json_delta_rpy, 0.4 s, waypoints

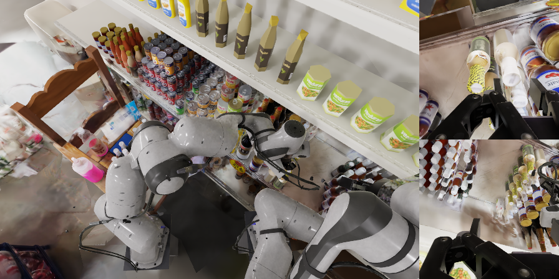R 38 -431 664, 42 -22 -88, 38 93 -5, 89. L 257 -337 324, 5 -15 -99, 84 54 -3, 42. Camera -127 13 1275, 48 -3 -88, -4 -100 1

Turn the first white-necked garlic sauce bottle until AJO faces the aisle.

{"right": {"position": {"x": 0.0, "y": -0.1, "z": 0.0}, "rotation": {"roll": 0.0, "pitch": 0.1, "yaw": 0.0}}, "left": {"position": {"x": 4.5, "y": -9.2, "z": -52.9}, "rotation": {"roll": 0.1, "pitch": -0.1, "yaw": 0.0}}}
